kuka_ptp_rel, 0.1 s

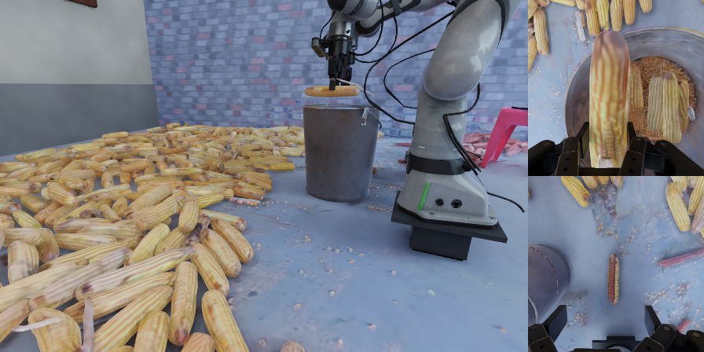R joints 7 -30 -5 -143 -2 113 3, 383 -316 412, -1 1 -100, 0 -100 -1, 88. L joints 2 -19 -42 -127 -2 105 -37, 343 57 419, 0 22 -97, 0 -97 -22, 45. Camera 55 1175 429, 44 -85 -30, -89 -46 0

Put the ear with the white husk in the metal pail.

R: PTP_REL {A1 0.04, A2 0.03, A3 -0.05, A4 -0.01, A5 -0.02, A6 0.02, A7 0.01}
R: GRIP(88.2)
L: PTP_REL {A1 -0.05, A2 0.10, A3 0.05, A4 0.09, A5 0.07, A6 -0.11, A7 -0.04}
L: GRIP(6.0)
